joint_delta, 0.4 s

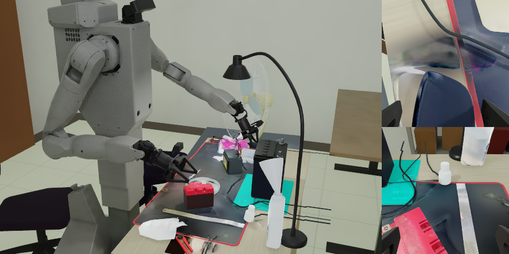R joints 30 -3 -3 125 -4 -26 0, 453 -252 148, 93 -2 -36, -1 -100 1, 90. L joints 2 61 -25 -86 55 35 6, 553 485 15, 53 -13 -84, -24 -97 0, 73. Camera 969 -1652 896, -32 88 -34, 94 34 0

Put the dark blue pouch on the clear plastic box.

R500500500500500500500499 L499500499500501501500490
